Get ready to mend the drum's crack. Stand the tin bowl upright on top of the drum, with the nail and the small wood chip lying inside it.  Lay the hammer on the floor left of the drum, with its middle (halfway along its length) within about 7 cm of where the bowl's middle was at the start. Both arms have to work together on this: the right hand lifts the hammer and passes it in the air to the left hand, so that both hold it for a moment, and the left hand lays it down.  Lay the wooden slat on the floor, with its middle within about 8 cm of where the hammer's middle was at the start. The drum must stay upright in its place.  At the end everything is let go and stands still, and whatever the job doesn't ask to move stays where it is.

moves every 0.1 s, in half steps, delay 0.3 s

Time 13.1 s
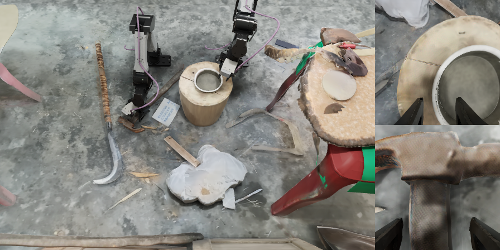C563 R432822423471589465419497559061 L540741432472588463406483531029

R508500494498492498500 L494490522506504508500
R508500496500492498500 L494488518504502508500
R508502498502492498500 L496488514
R508502498502494498500 L498492508
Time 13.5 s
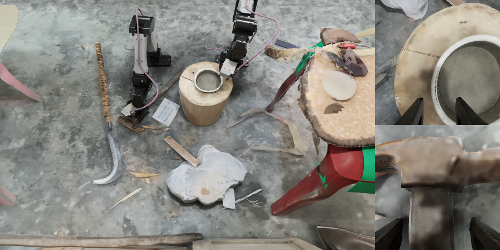C563 R432822422472589463419498558061 L540743434472590468407482531029

R506502500 L500496504
L500496502
L500496500
L500496500
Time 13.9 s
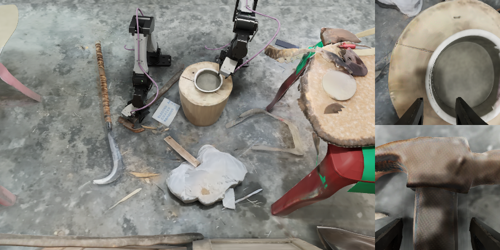C563 R432823422473589463417499556061 L540742436469590470408479532029

L502496500
L502496500
hold
hold
hold
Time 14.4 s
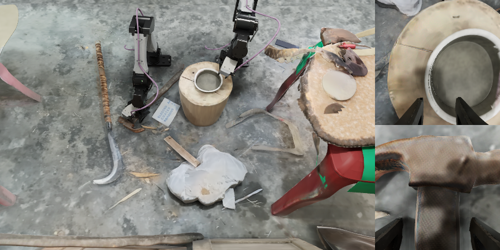C563 R433823422474589463417499556061 L540741436469590470408478532029

hold
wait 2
R498500500500500500460
R498500500500500500460
R500500500500500500460
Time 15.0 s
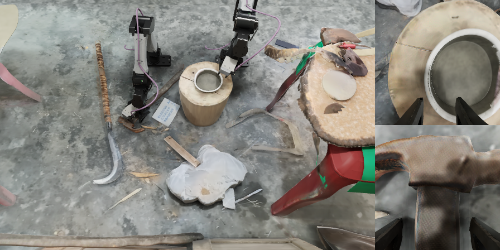C563 R433823422474589463417499556061 L540741437468590469408478532029

R504500498498500498467
R502500498498500498466
R502500498498500498466
hold
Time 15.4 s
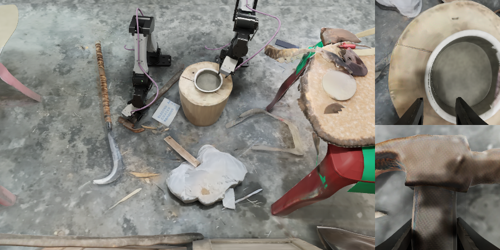C563 R432823422473589463417498556034 L540741436468590469408478532029

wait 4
R494452478488500504490 L490488520498498510506
R491406456476502506490 L481474542496498524506
R493366462476502506490 L465458571491494542509
R497326466476500504490 L450442589487494556506
R505290472468498499490 L436440599487494568508
R512268474462496495490 L426442597487494574506
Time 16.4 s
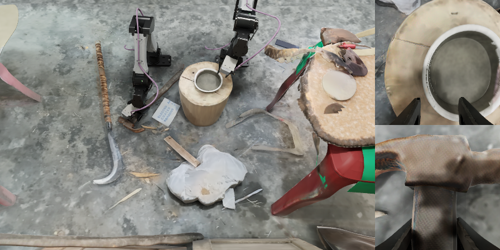C563 R433822423474590465417498555034 L539741441464588468408473530037

R528272491458494487490 L420450591489496578509
R540288511460490481490 L418448587491498578506
R555306529462486475490 L425444581491500580508
R565314539461484469490 L431440577491500580506
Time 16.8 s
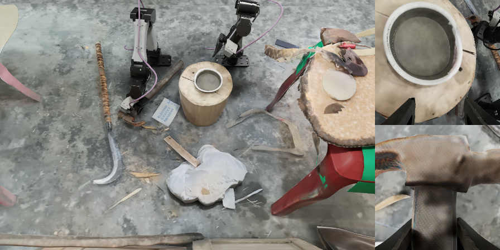C563 R435804424479590461416504553034 L534736457445573460417452527046

R575314539457482465490 L441440575491502580509
R583308538451482461490 L447436575492502582506
R589306536447480459490 L459432567493502580509
R595308536443478455490 L469432559493502580506
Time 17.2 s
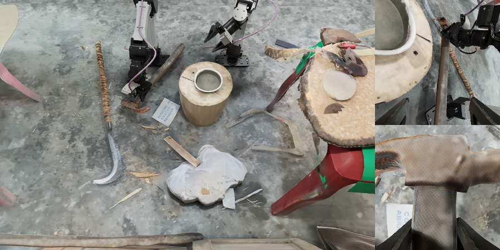C563 R443785432495589455414519548034 L526734473424548457438427529056

R597312540443478453490 L483434544495498572509
R599316544443476451490 L493434536495496568506
R601316544443476451490 L504434522495494558509
R601314546441474449490 L510440512495492550506
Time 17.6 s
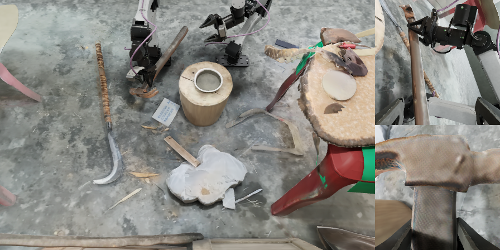C563 R454770441515583446417540538034 L520732488409517462469411534066

R601314546439474447490 L512450498497490536500
R601312550437474445490 L510458494498490524500
R599314552437472443490 L506466494498494516500
R597316552437472441490 L506474496496496512500
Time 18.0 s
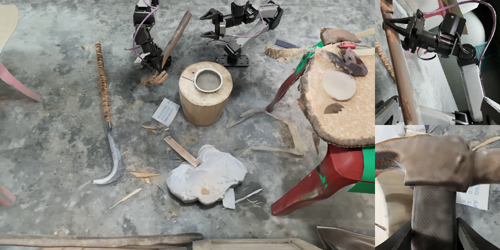C563 R467757451536572440425560526034 L519729494407495464491407535076

R593320548435472439490 L504478500496498508500
R591326546435470439490 L502482502496500508500
R587332546437470437490 L502484502498500506500
R583330546437472433490 L502488502
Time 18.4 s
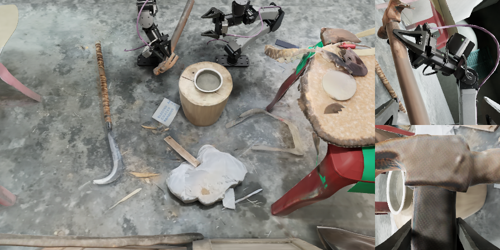C563 R480746461556555438438577512034 L519727493409490461496406535076

R579332545435474429490 L500494504
R571332547435476425490 L500498504
R557332541435482425490
R545326535437488423490
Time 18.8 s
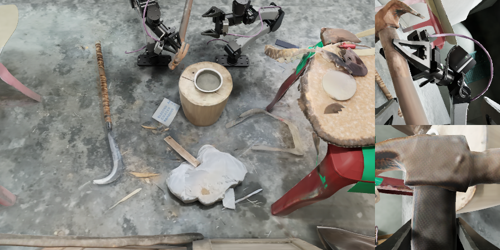C563 R494742469574539446453588499034 L520725493409487460498407536076

R531320529439492425490
R520314526441496425490
R502314520447500431490
R488316518449504437490
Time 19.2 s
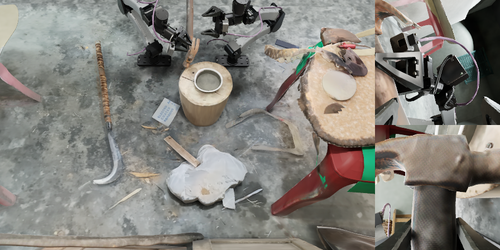C563 R507745475586525456467594490034 L520725494409486461499407536076

R478316514451506441490
R476318514451506443490
R476324516453504447490
R476328518455502447490
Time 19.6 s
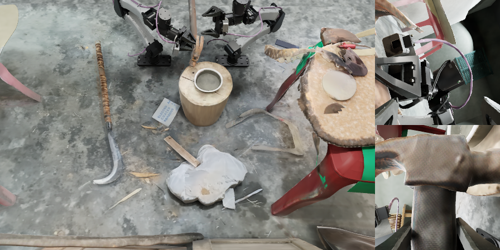C563 R511744476589517458475596486034 L520725494409486461499407536076

R478334518455502451490
R480346516457502453490
R484362512463502459490
R488384508467502465490
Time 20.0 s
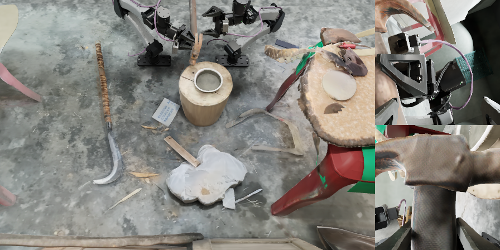C563 R510741477589511456479596483034 L520725494409486461499407536076

R492410504472500473490
R496436502478500480490
R498456502484500486490
R500468502488500490490
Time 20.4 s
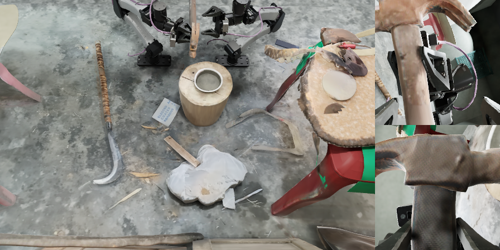C563 R509729478589497455490596474034 L520725494409486461499407536076

R500476502490500492490
R500480500492500494490
R500480500492500494490
R500480500492500494490
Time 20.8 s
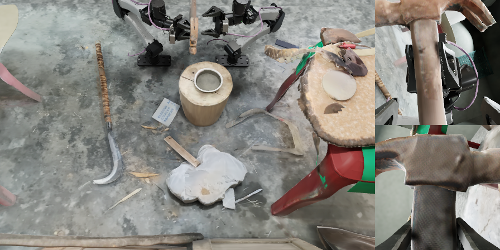C563 R509725478589491455495595470034 L520725494409486461499407536076

R498480502492500494490
R498478502492500492490
R498478504492500492490
R498478504492500492490
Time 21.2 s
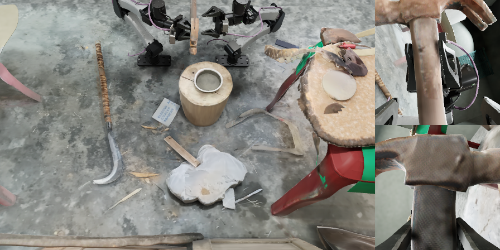C563 R509725478589491455494595470034 L520725494409487461498407536076

R496480502492500492490
R496480502492500494490
R496480502492500494490
R498480504494500494490
R498480504494500494490
R498480502494500494490 L484512488
R496480500494502494490 L468526477
R496480502494502494490 L449520471
R498480502494500494490 L433518467
R496480500494502494490 L437504471
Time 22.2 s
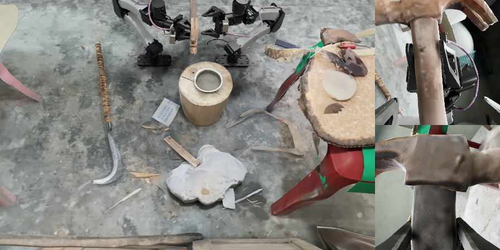C563 R509725478589491456495595469034 L520725493409486460499407536076

R496480502494500494490 L450494477
R498480502494500494490 L468488483496498506500
R498482502494500494490 L476486488494498506500
R498482504494500494490 L484488494496500506500
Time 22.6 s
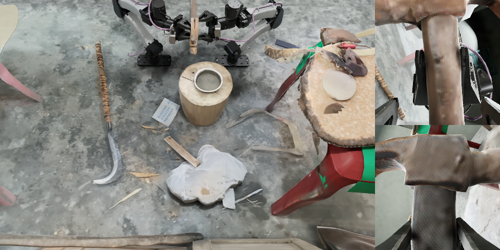C563 R509725478589491455495595469034 L511728489409490461496406534076

R498482502494500494490 L490490494496500506500
R498482502494500494490 L494492496498500504460
R498482502494500494490 L494496498498500502460
R498482504492500494490 L492504498500500500460
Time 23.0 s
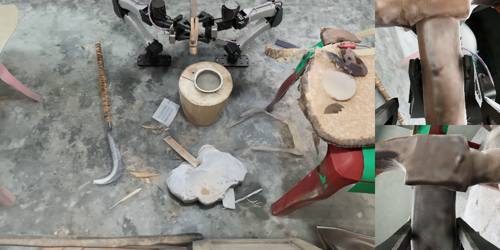C563 R509725478589491455495595469034 L508727487409488460497406535076

R504488506494496496490 L492506496500500500460
R504490506496496496490 L492510496502500498465
R504492506496496498490 L492510496502500498465
R504490506496496496490 L492510496502500498465
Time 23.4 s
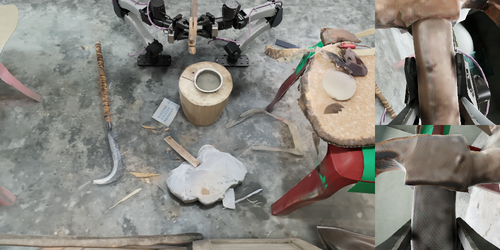C563 R508724477587489453495595469034 L508725487409485460499407537036

R504492504496496496490 L492510496
R506492506496496498490 L494510498
R506494506498494498490 L494512498
R506494506498494498490 L494512498
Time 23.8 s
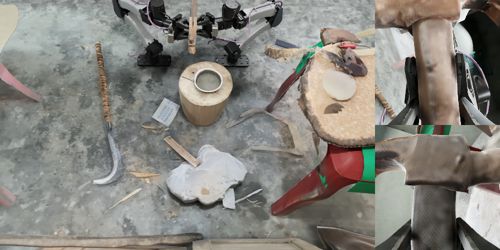C563 R508723477587488452495595468034 L508725487409485460499407537036

R506494506498494498490 L494512498
R506494506498494498490 L494512498
R506494506498494498490 L494512498
R506492508498494496490 L494512498
R506492508498494496490 L494512498
R506494508498494496490 L494512498
R506494506498494498490 L494512498
R506494506498494498490 L494512498
R506494506498494498490 L494512498
R514546500512494512538 L512454508490500516490
R522598494526492526538 L530396519477500536490
R496600506528492525532 L530396519477500536490
R468614517532494527500 L538384523475500542490
R452608525532492523500 L544384519479498536490
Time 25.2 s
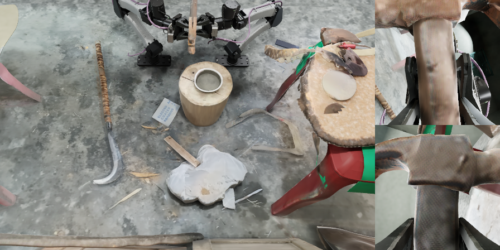C563 R507722477587486453496594466055 L507726486409486460498407536036

R444600523532496519500 L550386509485490530490
R456590507532494521500 L568382493494476520490
R466580497532490521500 L580378483500466510490
R478596478539488533500 L592364484502464508490
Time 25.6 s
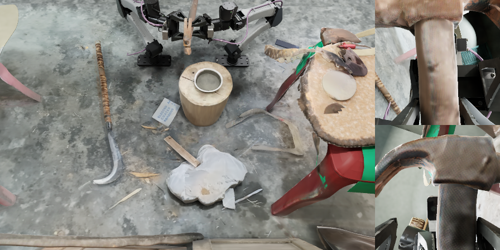C563 R500722481587485453497593464072 L504728488407490465497407536036

R483606472543484537500 L600346486502462510490
R489614466543480539500 L604348486502460510490
R491624460545480537500 L602364484504460506490
R493630458545482533500 L602392480508458504490
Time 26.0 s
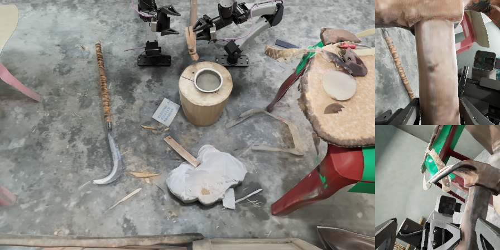C563 R490717483585485449488587453072 L509731484413513453473406523035

R491628462543484529500 L598416480510458500490
R489630462541488529493 L598436478512456498490
R485630464541492529493 L596444480512456498490
R487634470541492531491 L594450482510456500490
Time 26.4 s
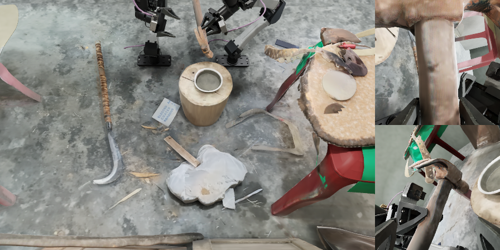C563 R488719478589501454471579447072 L519725482426534441454411507036

R484636474541492535495 L592456484508456502490
R480642478543490541492 L590470486508456502490
R478646482543488545495 L588482488508456500490
R472654487545482551492 L584496494510458500490
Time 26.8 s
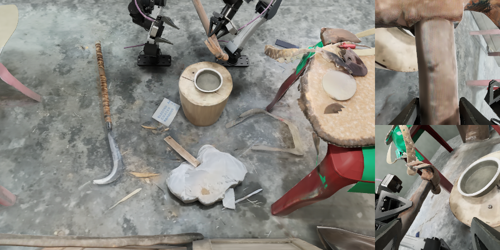C563 R486724470589515457459569440062 L530729479447558437438424481036

R470656497545478557494 L580504499510460500490
R466656511547474559491 L580510503508462500490
R464656523549472561495 L580520505506464498490
R459652537551470561492 L584532510506466494490
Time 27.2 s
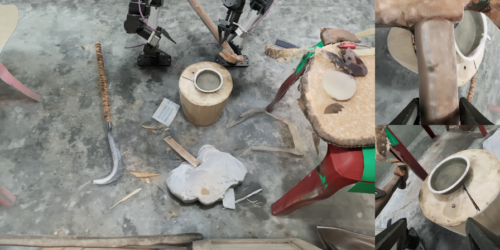C563 R482733459584535458446553435052 L544737477471574440436438455036

R457646543553468561495 L588540514506468488490
R453646549555466561492 L588532518502474486490
R453646555557466561494 L586526516500480484490
R451646561559466561492 L584520512498484482490
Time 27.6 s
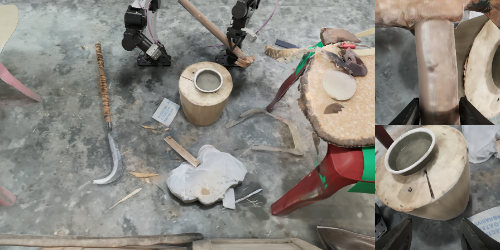C563 R476745449572559463438531428042 L558747478490586449447452430036

R449644567561468561495 L584520510498488480490
R449646569561468563492 L592518508498492476490
R447646569559468563494 L602520506498492474490
R449652571559468565495 L620520498499494470490
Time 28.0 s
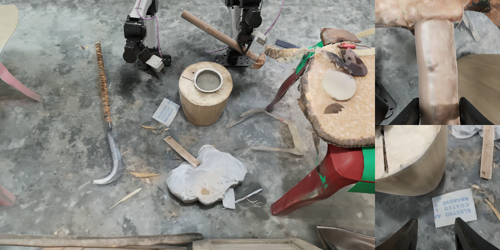C563 R469758442553579470441509420032 L573757483506592460462465414035

R447664573559468565500 L636518489499496466490
R456686581563470565500 L648516479499500464490
R460702585563472563500 L659512473499500460490
R468696593559480551500 L665510463497502458490
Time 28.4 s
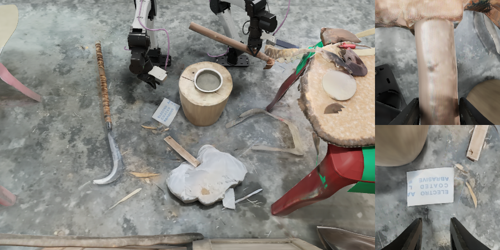C563 R464770436529592475452492413025 L589766488515595473475478406035

R470682599557488541500 L671508459497500456490
R470654603553494529500 L673506451497500454490
R472636608554498521500 L673508445497498454490
R472606616556500515500 L671510441497498454490
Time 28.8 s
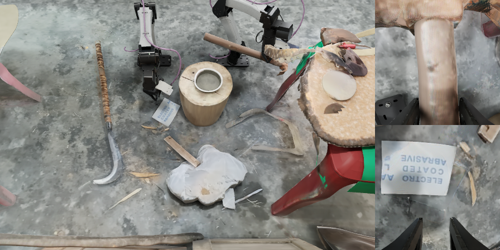C563 R463791433508598480466484407024 L608776486518597482477487404035

R474586624558500513500 L671510441497498456490
R476572630560500511500 L669514443495500454490
R475572638562500511500 L671512445495502452490
R475572642566500511500 L669512447493506450490
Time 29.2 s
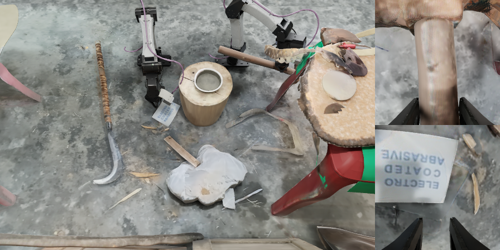C563 R462802430502597477468479408024 L628788479524596488475495403035

R475574646568500511500 L667516447491508450490
R477564640564500511500 L647518455489508452490
R482548628558502509500 L631516458487506452490
R484526606548502507500 L607504466487504456490
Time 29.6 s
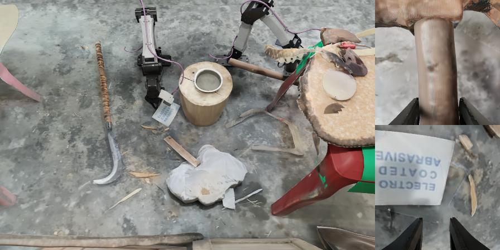C563 R462803430502597477468479408024 L644806474526596493471501404035

R488510584538502505500 L587502474487502460490
R493506572532500503500 L564502481489500468490
R495504564528500503500 L548502487488498474490
R495504556524500502500 L540504489490498480490
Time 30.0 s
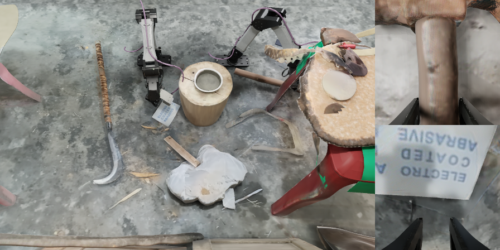C563 R460810438498600491469491405024 L656819470535593491467503406035

R495502546520500500500 L542510489490498480490
R497502536516500500500 L542508489490498480490
R498500526512500500500 L540508489490498482490
R500498516508500500500 L522528498496498492529
